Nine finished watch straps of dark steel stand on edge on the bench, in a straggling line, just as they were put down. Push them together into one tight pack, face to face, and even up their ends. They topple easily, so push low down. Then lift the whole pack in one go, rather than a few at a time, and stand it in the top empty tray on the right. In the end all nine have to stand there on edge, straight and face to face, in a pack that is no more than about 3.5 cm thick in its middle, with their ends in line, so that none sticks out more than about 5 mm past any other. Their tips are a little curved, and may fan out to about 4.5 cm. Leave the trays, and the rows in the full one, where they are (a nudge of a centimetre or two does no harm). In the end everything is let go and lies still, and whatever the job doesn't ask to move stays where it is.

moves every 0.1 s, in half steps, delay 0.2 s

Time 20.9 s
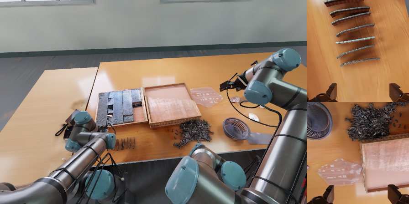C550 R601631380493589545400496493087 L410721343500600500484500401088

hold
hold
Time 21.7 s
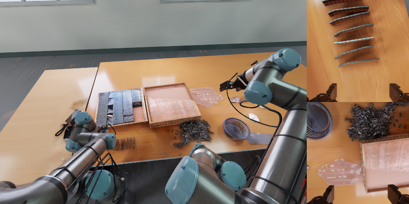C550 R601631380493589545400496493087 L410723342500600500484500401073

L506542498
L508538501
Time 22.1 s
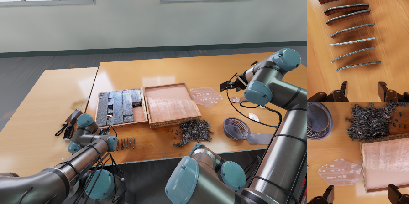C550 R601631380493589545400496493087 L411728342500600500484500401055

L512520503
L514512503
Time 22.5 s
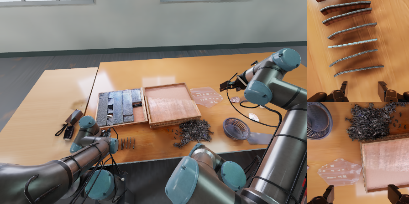C550 R601631380493589545400496493087 L412731342500600500484500401055

L520502503
L520500503
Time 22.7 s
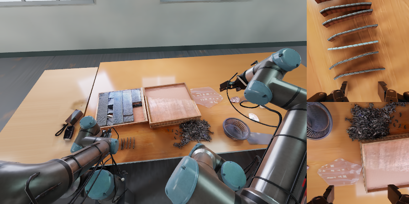C550 R601631380493589545400496493087 L413731342500600500484500401055

L520498503
L520498503
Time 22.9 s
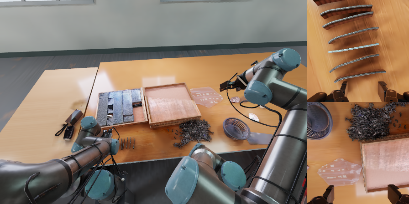C550 R601631380493589545400496493087 L414731342500600500484500401055

L520498501
L520500501
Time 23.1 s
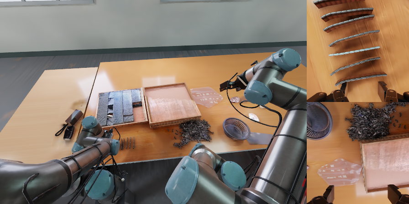C550 R601631380493589545400496493087 L416731342500600500484500401055

L520500501
L520500501500496500500
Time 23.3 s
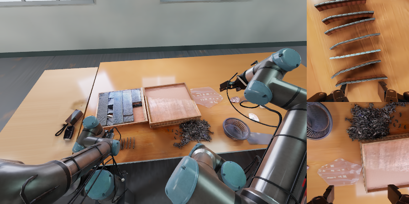C550 R601631380493589545400496493087 L417731342500600500484500401055

L520498503500492500500
L522498503500490500500
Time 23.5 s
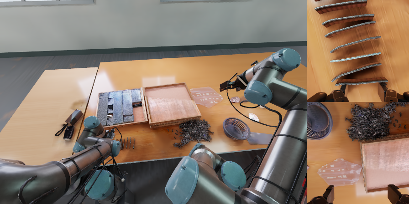C550 R601631380493589545400496493087 L418731342500600500484500401055

L522498503500486500500
L522498501500486500500
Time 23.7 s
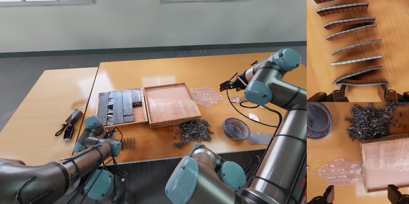C550 R601631380493589545400496493087 L419731342500600500485500401055

L522500501500484500500
L522500501500482500500
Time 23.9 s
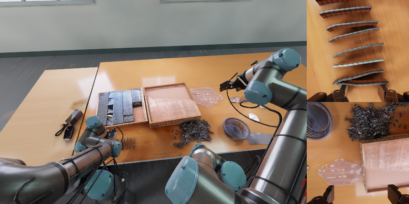C550 R601631380493589545400496493087 L421731343500600500488500401055

L522500501500482500500
L526500502500480500500
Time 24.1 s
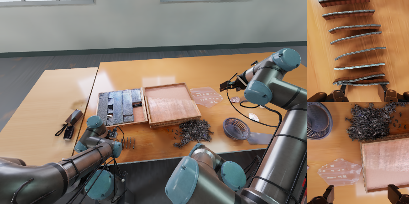C550 R601631380493589545400496493087 L422731343500600500492500400055

L528498502500478500500
L534498502500478500500
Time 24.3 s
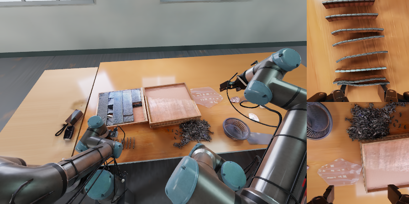C550 R601631380493589545400496493087 L423731343500600500496500400055

L536498502500480500500
L540498503500486500500
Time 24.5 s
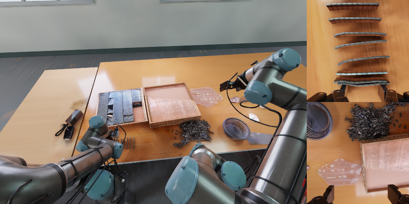C550 R601631380493589545400496493087 L424731343500600500499500400055

L542500503502492500500
L542500503
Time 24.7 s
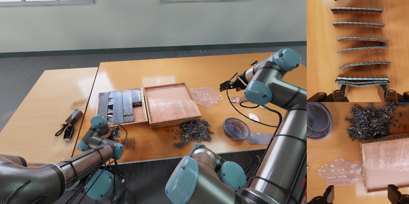C550 R601631380493589545400496493087 L427731343500600499505499400055

L544500505
L544498505
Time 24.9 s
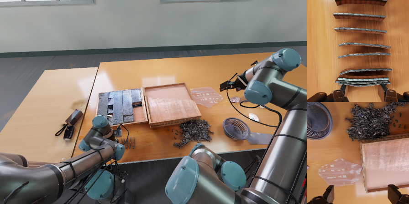C550 R601631380493589545400496493087 L430731343500600499506500400055

L542498505
L542498505
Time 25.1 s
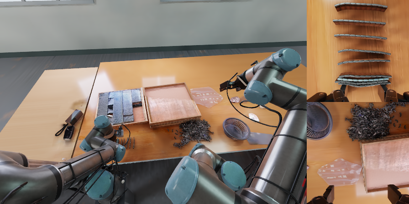C550 R601631380493589545400496493087 L432731343500600500506500400055

L542498505
L542500505
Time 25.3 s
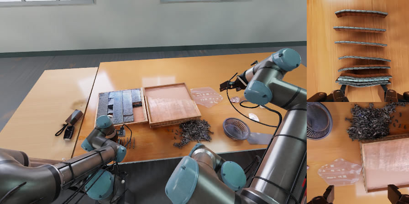C550 R601631380493589545400496493087 L435731343500600500506500400055

L544500505
L544500505
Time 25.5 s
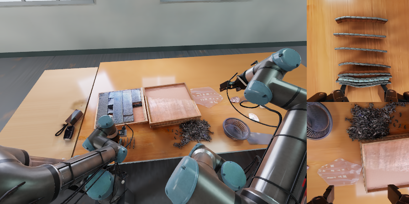C550 R601631380493589545400496493087 L437731343500600500506500400055

L544498505
L544498507
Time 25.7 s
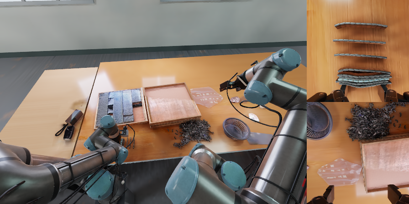C550 R601631380493589545400496493087 L439731343500600500506500400055

L544498507
L544498507
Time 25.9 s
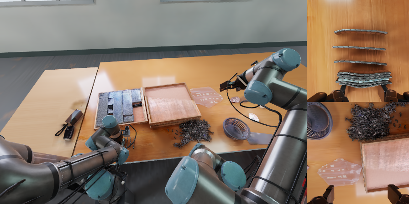C550 R601631380493589545400496493087 L442731343500600500506500400055

L544498507
L534498504
